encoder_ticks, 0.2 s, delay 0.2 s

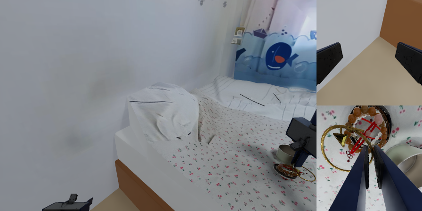R joints -27 44 68 -60 44 117 -99, 558 -566 76, 0 -1 -100, 100 1 0, 7. L joints -78 -89 104 -102 18 45 -21, 572 388 -200, 73 1 -68, 1 -100 -1, 86. Torso joints 138. Base. Camera 107 -1 561, 90 0 -44, 0 -100 0
1744,2554,2825,1368,2554,3378,917,7,1163,1037,3234,889,2252,2556,1806,86,138,0,0,2048

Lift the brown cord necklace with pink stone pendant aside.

1715,2522,2853,1323,2571,3400,1021,3,1163,1037,3234,889,2252,2556,1806,86,138,0,0,2048
